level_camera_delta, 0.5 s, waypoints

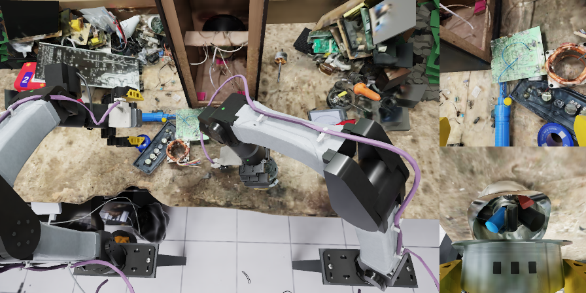R 69 645 227, 36 93 -5, 11 1 99, 71. L -248 574 343, 65 69 30, -1 41 -91, 92. Camera 726, -6 91 41, 100 7 0

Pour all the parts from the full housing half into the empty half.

R471471506509471500489 L500500500500500500501
